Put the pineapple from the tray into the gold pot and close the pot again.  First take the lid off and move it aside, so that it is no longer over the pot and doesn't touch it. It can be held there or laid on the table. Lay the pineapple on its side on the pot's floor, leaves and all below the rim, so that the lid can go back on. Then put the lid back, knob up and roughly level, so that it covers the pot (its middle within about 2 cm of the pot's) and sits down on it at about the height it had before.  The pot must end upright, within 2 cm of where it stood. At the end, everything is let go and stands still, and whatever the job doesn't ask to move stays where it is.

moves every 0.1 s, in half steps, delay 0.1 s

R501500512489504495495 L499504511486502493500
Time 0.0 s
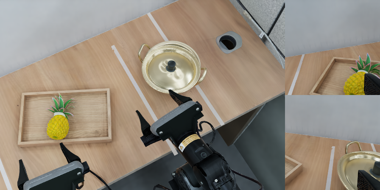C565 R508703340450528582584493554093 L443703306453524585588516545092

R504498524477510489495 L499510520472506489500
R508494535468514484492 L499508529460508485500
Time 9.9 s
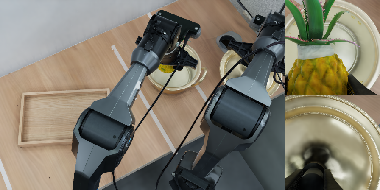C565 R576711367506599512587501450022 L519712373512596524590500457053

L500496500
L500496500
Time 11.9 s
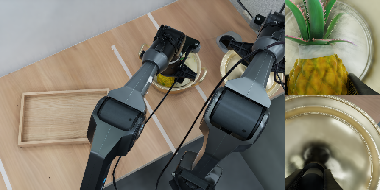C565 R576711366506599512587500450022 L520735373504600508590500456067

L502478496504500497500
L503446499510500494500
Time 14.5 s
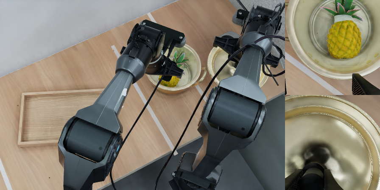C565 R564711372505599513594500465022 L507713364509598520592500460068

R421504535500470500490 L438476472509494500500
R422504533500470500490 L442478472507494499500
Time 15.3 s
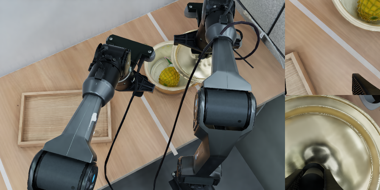C565 R539710379501599514600499497022 L489709351507597522594501467068

R431508509499476502490 L465484476506496501500
R428512507499474502490 L466484474508496502500
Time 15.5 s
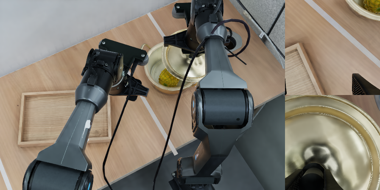C565 R534711379500599514600499504022 L486708349506597522595501467068

R431528504499476502490 L463484471506496501500
R440544504501480503490 L462484473508496502500
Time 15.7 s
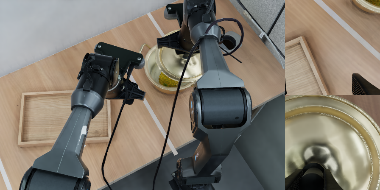C565 R529711379499599514599499511022 L483708345506597522595502469068

R462556504499488502490 L468484478508496502500
R479564501499494502490 L474486481506496501500
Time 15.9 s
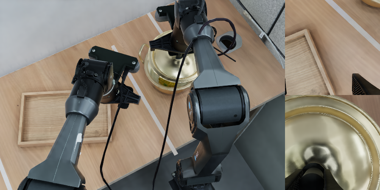C565 R526713379499599515599499514022 L481707343505597523595502469068

R488558501 L478488485506496501500
R493552501 L481488489506498501500
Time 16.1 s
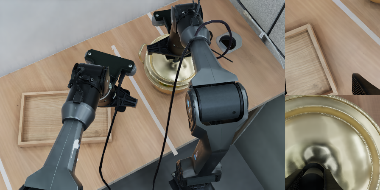C565 R525719379499599515599499516022 L479706341505597524596502471068

R493540501 L487490494
R493534501 L491490500
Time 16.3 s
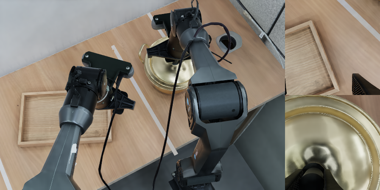C565 R525721379499599515599499516022 L478706340505597524596503471068

R493524501 L494492504
R494518499 L496492505
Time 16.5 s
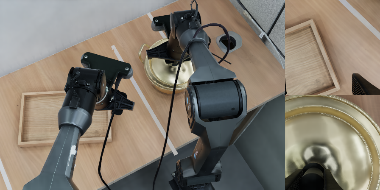C565 R525723380498599516599499516022 L478706340505597524596503471068

R495514497 L496492505
R495514497 L496492505
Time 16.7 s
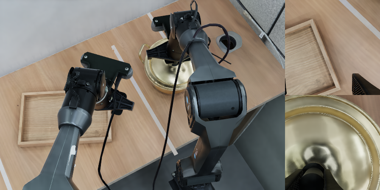C565 R525723380498599516599499516022 L478706340505597524596503471068

R495514497 L498494504
R495514497496498503524 L498496504
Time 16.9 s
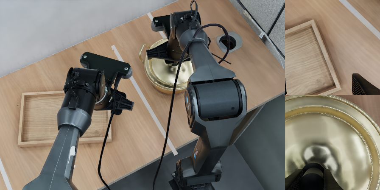C565 R525723380498599516599499516022 L478706340505597525596503471068

R495510497497498501524 L498498504
R496496494497500501520
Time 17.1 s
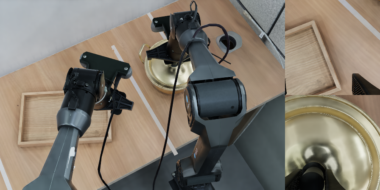C565 R525724380498599515599499517033 L478705340505597525596503471068

R499480493
R500458487500504500500
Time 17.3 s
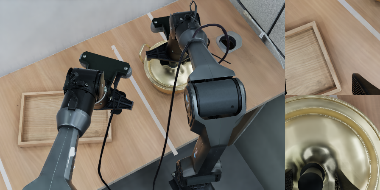C565 R524724379498599515599499517045 L478705340505596526596503471068

R502440483
R500440487504506502500
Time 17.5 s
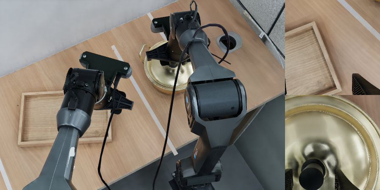C565 R524722378498599514599499517045 L478705340505596526596503471068

R501444489504504502500
R502452492
